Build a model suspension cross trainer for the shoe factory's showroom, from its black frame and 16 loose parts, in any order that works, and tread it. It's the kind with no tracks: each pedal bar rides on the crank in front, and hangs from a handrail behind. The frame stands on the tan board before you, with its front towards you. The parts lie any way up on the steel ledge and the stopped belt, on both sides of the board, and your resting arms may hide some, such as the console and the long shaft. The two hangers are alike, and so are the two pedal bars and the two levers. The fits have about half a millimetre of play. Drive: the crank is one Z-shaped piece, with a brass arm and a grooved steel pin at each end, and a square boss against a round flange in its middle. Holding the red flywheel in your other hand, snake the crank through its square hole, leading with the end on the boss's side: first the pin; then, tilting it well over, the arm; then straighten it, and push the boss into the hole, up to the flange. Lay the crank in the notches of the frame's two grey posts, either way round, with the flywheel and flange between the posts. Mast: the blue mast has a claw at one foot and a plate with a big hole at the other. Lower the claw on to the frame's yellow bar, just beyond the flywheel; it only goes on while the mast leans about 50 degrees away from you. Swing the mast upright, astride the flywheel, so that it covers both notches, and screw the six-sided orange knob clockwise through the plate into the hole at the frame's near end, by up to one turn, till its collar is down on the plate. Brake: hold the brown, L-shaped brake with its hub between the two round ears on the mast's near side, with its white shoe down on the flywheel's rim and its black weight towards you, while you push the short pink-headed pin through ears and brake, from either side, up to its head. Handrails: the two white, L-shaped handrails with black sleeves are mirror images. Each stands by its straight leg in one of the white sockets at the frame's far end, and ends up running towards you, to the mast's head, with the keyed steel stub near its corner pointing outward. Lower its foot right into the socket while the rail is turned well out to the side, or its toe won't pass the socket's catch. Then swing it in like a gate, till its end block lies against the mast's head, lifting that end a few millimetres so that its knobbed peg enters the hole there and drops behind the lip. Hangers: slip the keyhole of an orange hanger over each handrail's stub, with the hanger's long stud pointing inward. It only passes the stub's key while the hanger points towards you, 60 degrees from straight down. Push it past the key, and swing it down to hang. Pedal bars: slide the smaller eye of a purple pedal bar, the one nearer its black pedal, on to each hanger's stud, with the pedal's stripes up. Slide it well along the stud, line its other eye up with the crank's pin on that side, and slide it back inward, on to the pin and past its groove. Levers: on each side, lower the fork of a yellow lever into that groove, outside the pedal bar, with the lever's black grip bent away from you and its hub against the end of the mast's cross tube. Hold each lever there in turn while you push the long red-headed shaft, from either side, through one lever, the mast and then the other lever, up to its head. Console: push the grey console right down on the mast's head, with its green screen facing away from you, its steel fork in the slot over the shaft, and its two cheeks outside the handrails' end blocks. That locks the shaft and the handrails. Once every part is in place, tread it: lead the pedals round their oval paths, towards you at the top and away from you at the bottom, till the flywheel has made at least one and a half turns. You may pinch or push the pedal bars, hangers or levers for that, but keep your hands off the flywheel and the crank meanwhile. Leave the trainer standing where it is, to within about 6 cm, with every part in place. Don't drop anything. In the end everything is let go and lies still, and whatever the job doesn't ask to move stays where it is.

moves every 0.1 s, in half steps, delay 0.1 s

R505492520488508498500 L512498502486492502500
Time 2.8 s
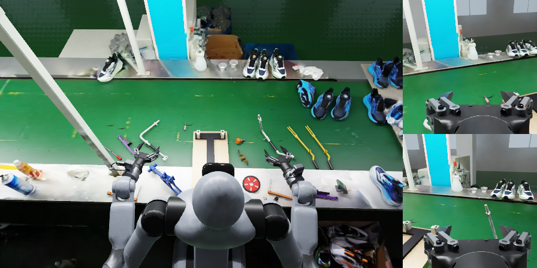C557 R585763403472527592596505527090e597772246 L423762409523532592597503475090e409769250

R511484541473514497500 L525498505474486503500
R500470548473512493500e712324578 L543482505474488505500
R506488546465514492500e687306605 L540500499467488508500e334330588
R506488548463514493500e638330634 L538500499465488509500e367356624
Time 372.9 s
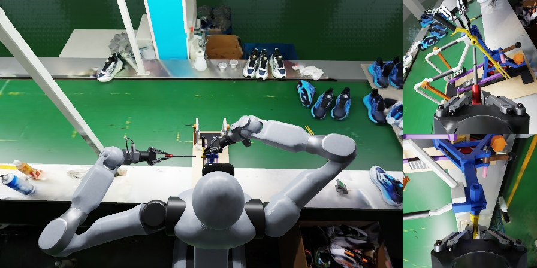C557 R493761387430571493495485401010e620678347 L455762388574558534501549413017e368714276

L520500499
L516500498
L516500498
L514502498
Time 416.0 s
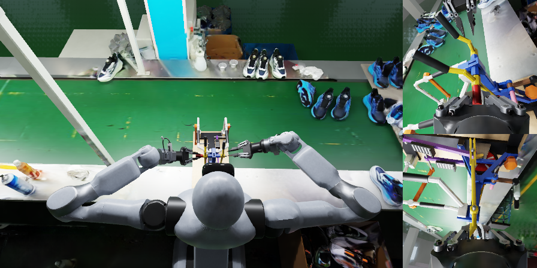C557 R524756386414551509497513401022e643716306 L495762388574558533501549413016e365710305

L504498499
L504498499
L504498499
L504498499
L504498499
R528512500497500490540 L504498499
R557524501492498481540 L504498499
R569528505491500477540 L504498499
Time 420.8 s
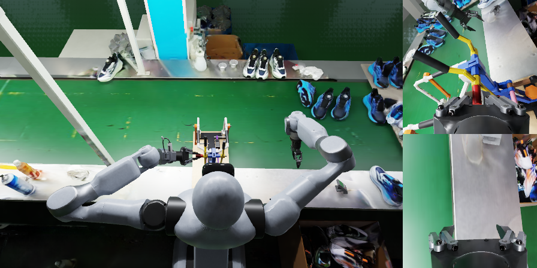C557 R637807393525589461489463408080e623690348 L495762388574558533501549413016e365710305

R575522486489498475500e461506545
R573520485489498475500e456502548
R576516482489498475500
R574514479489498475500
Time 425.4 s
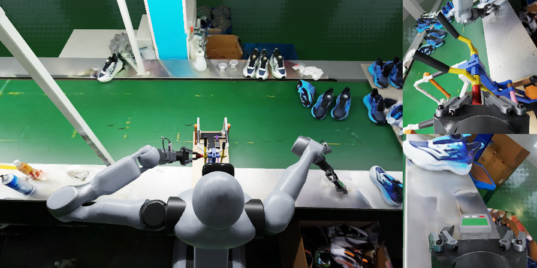C557 R698818367569547445467453418080e608711366 L495762388574558533501549413016e365710305

R500502500500500500460
R500500500500500500460
R500500502500500500460
R500500502500500500460
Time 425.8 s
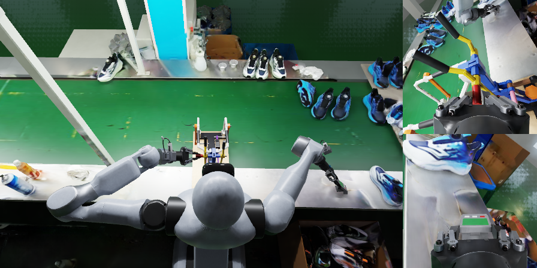C557 R698818367569547445467453418058e608711366 L495762388574558533501549413016e365710305

R500500500500500500460
R498490500
R498480500
R500460502
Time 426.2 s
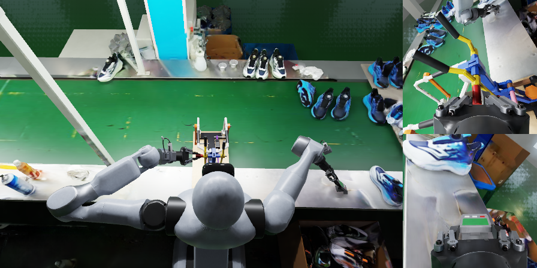C557 R698817367569547445467453418058e608710366 L495762388574558533501549413016e365710305

R502446500
R500436498
R498436498
R500462498
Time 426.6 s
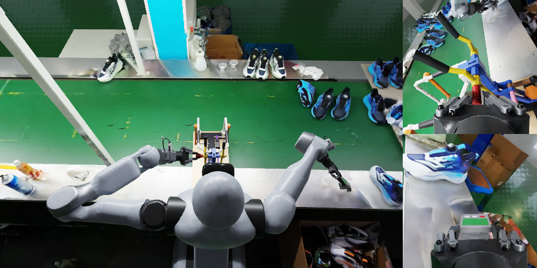C557 R698806367569547445467453418058e609701365 L495762388574558533501549413016e365710305

R499488496
R499500494
hold
hold
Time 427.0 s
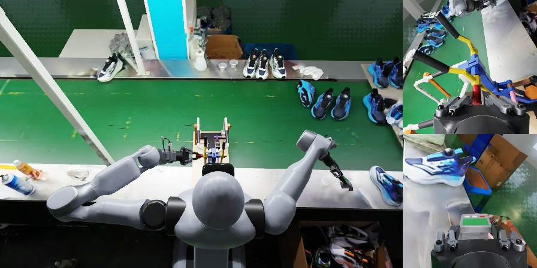C557 R698803367569547445467453418058e609697364 L495762388574558533501549413016e365710305

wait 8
R469496496502498504490
R440494491503496508490
R424496491503494510490
R449498494503496508490
R449496492501494508490
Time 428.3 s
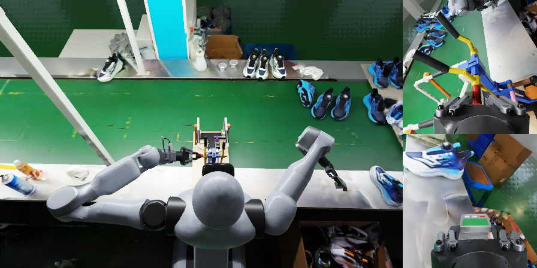C557 R688802366568551448471454416058e607688363 L495762388574558533501549413016e365710305

R437492494503490508490
R423490494503490512490
R449494494501494508490
R449492496501492508490
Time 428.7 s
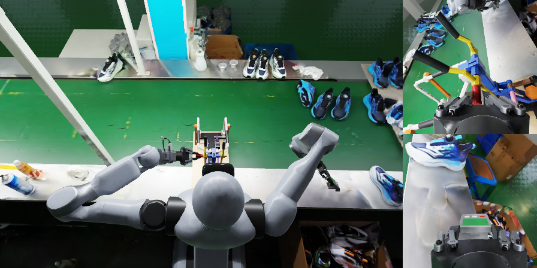C557 R677800365568556452477455414058e606679361 L495762388574558533501549413016e365710305

R435490498503488510490
R424486502503486512490
R447492499501490510490
R450488500501488510490e475462491
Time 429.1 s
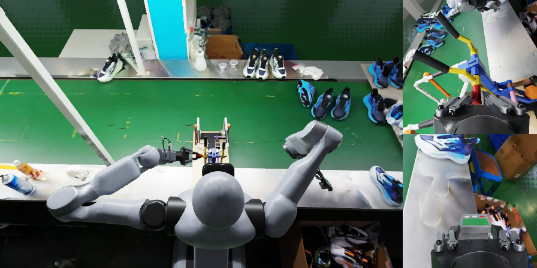C557 R665798365567561459487455412058e603670357 L495762388574558533501549413016e365710305

R438484502501484510490e468452488
R426480501502482512490
R449490498501488510490
R450486500501488510490
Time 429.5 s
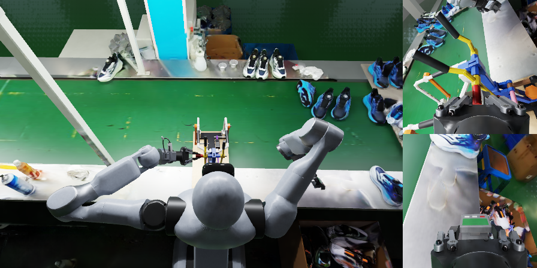C557 R653795365567566466499456410058e599662354 L495762388574558533501549413016e365710305

R438480504502484512490e467456482
R426476507502480512490e459450479
R452482502499486508490
R450486500499486510490
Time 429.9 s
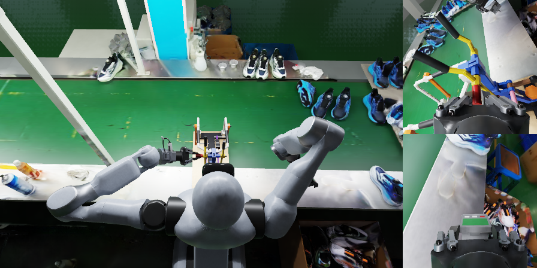C557 R642791366565571474511457411058e594654350 L495762388574558533501549413016e365710305

R440478506501482510490
R429474509500478512490
R450484504499486510490e469470482
R452482504499486508490e467470482
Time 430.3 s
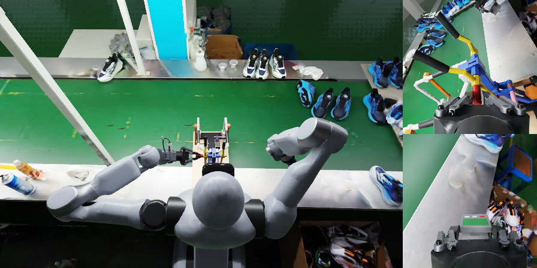C557 R630787368562576481525458413058e591647344 L495762388574558533501549413016e365710305

R442474503499482510490
R430472507500480512490
R454482504499486508490
R452482504499486506490
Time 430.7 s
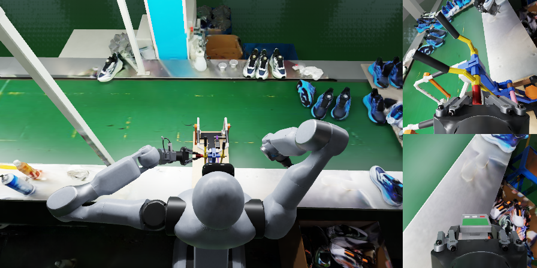C557 R619782369558580487537460416058e587641338 L495762388574558533501549413016e365710305

R440476504499484508490
R428472507499480510490
R452482502499486506490
R452482502497488506490
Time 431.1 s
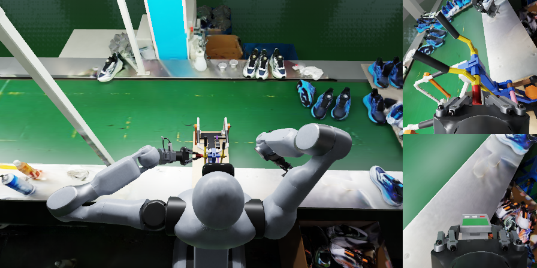C557 R609778371555583493548461421058e585637333 L495762388574558533501549413016e365710305

R439478500495484509490
R430474507497480508490
R452484502499488506490
R452484500499486506490
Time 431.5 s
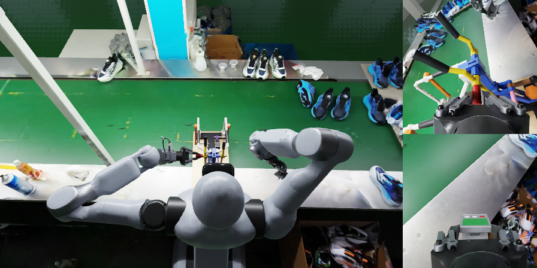C557 R597773372551586497559463428058e583634328 L495762388574558533501549413016e365710305

R439480496497480506490
R427476499497476506490
R453484498497484504490
R453484498501484506490e520500479
